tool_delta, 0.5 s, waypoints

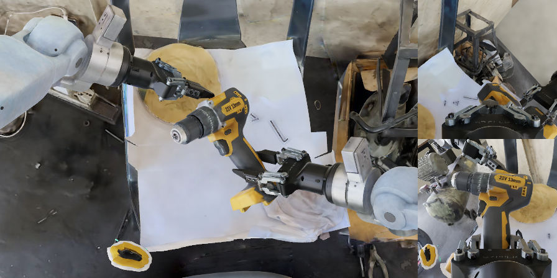R 65 1138 247, -80 52 30, 55 45 70, 49. L 2 1100 364, 84 54 -10, 31 -61 -73, 0. Camera 1291, 0 97 25, 100 0 0

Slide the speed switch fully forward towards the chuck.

R504504501499501499457 L499501482498499500500
